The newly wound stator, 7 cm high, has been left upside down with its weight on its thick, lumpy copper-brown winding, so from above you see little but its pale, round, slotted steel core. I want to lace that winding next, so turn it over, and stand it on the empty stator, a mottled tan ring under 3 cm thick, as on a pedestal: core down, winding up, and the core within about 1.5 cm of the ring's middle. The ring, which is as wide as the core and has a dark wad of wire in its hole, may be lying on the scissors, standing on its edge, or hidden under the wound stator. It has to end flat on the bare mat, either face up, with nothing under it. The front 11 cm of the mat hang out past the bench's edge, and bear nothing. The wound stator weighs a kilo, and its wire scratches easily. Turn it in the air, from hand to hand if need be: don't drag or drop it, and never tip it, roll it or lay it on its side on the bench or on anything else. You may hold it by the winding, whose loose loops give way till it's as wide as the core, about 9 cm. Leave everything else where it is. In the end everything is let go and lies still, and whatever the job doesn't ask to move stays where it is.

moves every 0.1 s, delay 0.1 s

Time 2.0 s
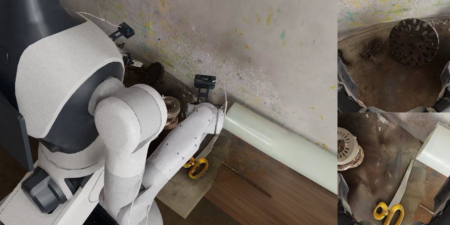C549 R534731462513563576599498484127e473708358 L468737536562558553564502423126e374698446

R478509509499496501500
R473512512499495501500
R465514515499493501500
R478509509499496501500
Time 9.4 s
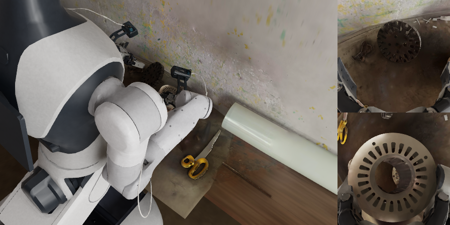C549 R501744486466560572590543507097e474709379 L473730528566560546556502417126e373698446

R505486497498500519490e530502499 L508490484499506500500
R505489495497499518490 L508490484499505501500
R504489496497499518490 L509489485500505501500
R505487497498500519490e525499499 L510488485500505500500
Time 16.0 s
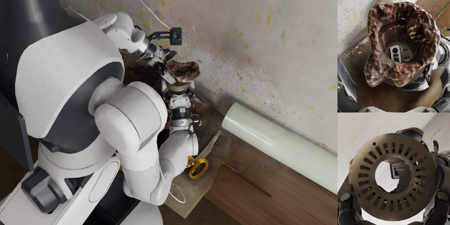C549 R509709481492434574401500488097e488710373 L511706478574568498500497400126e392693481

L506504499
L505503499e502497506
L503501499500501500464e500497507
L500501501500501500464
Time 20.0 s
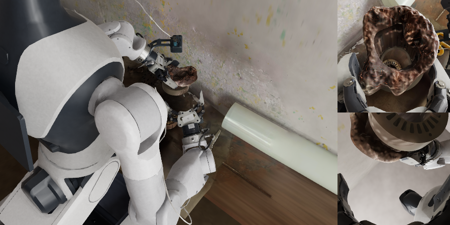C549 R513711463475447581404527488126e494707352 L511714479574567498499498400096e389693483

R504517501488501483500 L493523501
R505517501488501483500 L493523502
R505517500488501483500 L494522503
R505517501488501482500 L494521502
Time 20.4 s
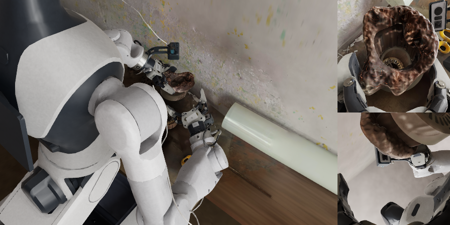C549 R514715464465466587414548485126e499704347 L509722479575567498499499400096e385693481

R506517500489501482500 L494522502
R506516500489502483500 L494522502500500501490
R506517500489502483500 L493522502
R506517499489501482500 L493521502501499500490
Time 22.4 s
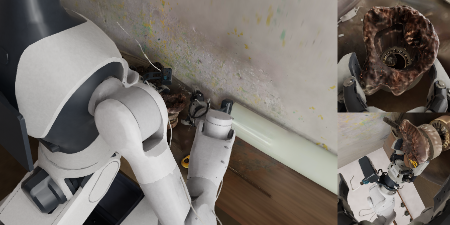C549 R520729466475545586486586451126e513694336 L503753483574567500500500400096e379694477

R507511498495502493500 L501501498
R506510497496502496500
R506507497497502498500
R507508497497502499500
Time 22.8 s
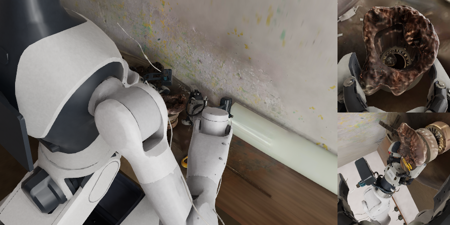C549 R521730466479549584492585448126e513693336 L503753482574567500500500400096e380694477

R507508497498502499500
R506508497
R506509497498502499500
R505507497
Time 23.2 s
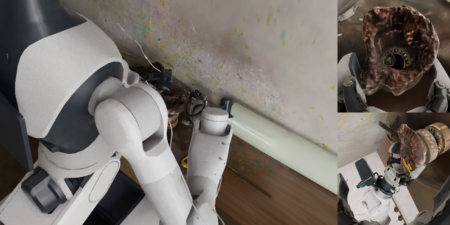C549 R521730466479550584492585448126e513693336 L503754482574567500500500400096e380694477

R503504498
R502502499
hold
hold
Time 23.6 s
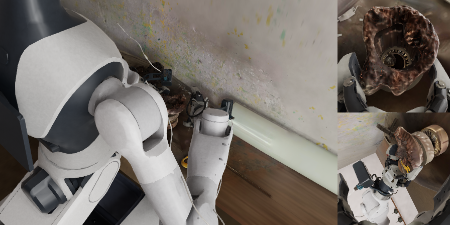C549 R522731466480551584492584447126e513693336 L503753482574567500500500400096e380694477

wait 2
L499504501
L499508501
L498512501
L498511501
L498509501
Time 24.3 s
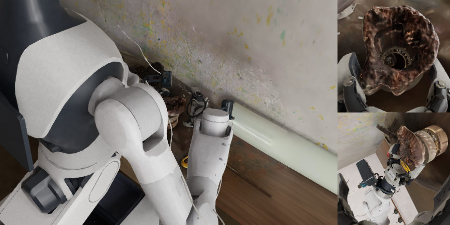C549 R522731466481551584492584447126e513693336 L503756482575567500500500400096e380695477

L499507501
L500507500
L500507500
L499506500
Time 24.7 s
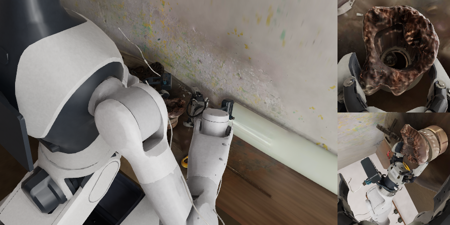C549 R522731466481551584492584447126e513693336 L503759483575567500500500400096e381695476

L499505500
L500504500
L500502499
hold
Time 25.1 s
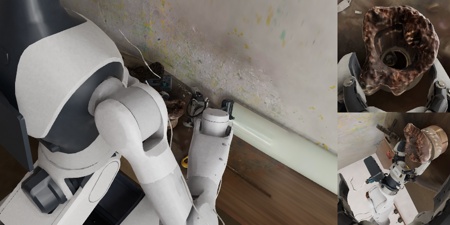C549 R522731466481551584492584447126e513693336 L503761483574567500500500400096e381695476

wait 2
L500502500
L500504500
L499504500
L498504500
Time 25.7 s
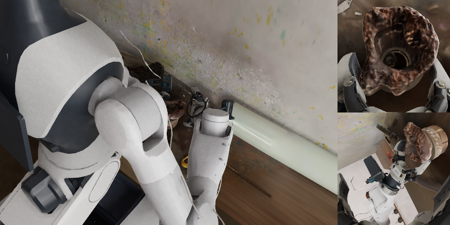C549 R522731466481551584492584447126e513693336 L503761483575566500500500400096e382695476

L497504500
L497504500
L497504500
L497504500
L497504500
L497504500
L497504500
L499502500
L500500500500500500490
L500500500500500500532
L500500500500500500532
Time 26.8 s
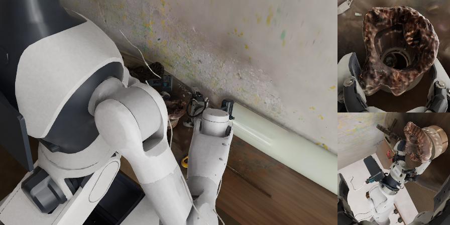C549 R522731466481551584492584447126e513693336 L504761483575566500499500400097e382695476

L496494500500500500527
L492489500500500501508
L483481501
L477472503
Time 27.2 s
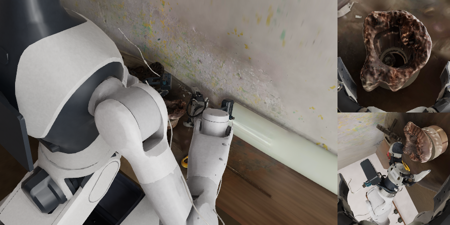C549 R522731466481551584492584447126e513693336 L502757482575566499499500400126e379694477

L472467504
L469466504
L475474503
L482483502
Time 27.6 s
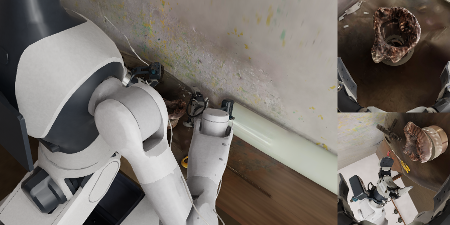C549 R522731466481551584492584447126e513693336 L492744482575566499499500400126e368690479

L489493502
L494500503
L497502503
L497502504
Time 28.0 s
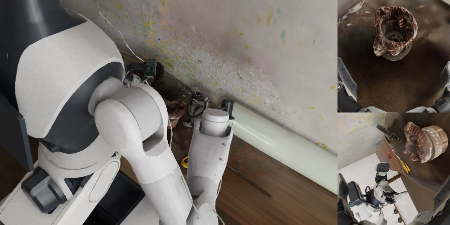C549 R522731466481551584492584447126e513693336 L489741482576566499499500400126e364688479

L497502504
L497502503
L498502502
L499501501
hold
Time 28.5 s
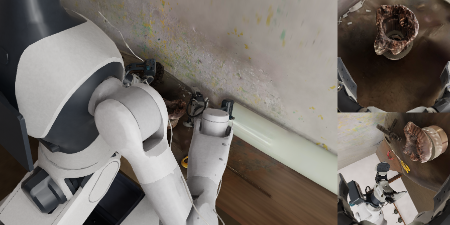C549 R522731466481551584492584447126e513693336 L489741482575566499499500400126e364688479

hold
hold
hold
hold
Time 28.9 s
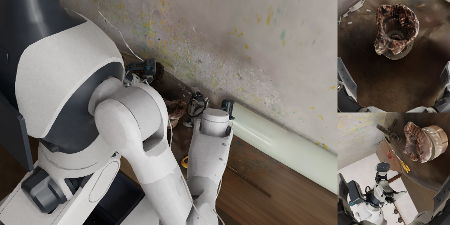C549 R522731466481551584492584447126e513693336 L489741482575566499499500400126e364688479

hold
hold
hold
hold
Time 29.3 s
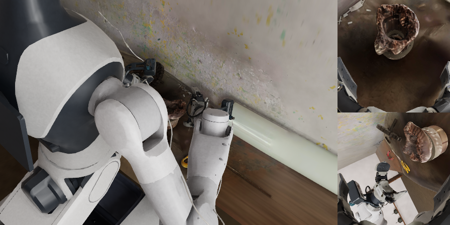C549 R522731466481551584492584447126e513693336 L489741482575566500499500400126e364688479

hold
hold
hold
hold
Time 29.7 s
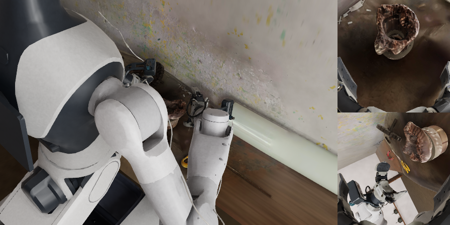C549 R522731466481551584492584447126e513693336 L489741482575566500499500400126e364688479

done
